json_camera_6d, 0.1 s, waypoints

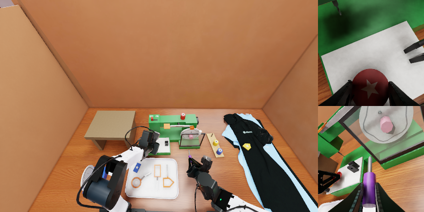R 182 305 712, -21 -44 87, 84 38 39, 15. L -31 264 854, 30 17 94, 90 27 -34, 43. Camera 863, -3 -70 -71
{"right": {"position": [0.182, 0.305, 0.712], "rotation": [0.504, -0.815, -0.285, 0.837, 0.380, 0.395], "gripper": 0.015}, "left": {"position": [-0.031, 0.264, 0.854], "rotation": [0.311, -0.948, 0.074, 0.902, 0.270, -0.337], "gripper": 0.043}}

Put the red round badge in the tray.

{"right": {"position": [0.182, 0.306, 0.712], "rotation": [0.504, -0.814, -0.288, 0.837, 0.378, 0.395], "gripper": 0.000}, "left": {"position": [-0.041, 0.292, 0.808], "rotation": [0.439, -0.899, 0.009, 0.804, 0.388, -0.451], "gripper": 0.031}}
